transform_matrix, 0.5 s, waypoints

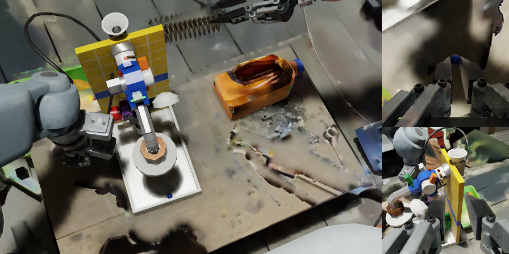R 494 -183 387, 30 86 -42, 94 -33 0, 24. L 472 121 43, 1 1 -100, -86 50 0, 11. Camera 100 30 984, 35 -15 -92, -39 -92 0
right matrix: 0.135 0.944 0.301 0.494 0.399 -0.330 0.856 -0.183 0.907 0.004 -0.421 0.387; gripper: 0.024
left matrix: -0.502 -0.865 0.007 0.472 -0.865 0.502 0.010 0.121 -0.012 -0.001 -1.000 0.043; gripper: 0.011

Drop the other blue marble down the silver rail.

right matrix: 0.135 0.944 0.301 0.494 0.400 -0.329 0.855 -0.183 0.907 0.004 -0.422 0.387
left matrix: -0.230 -0.973 0.000 0.492 -0.846 0.200 -0.494 0.079 0.481 -0.114 -0.870 0.208; gripper: 0.000
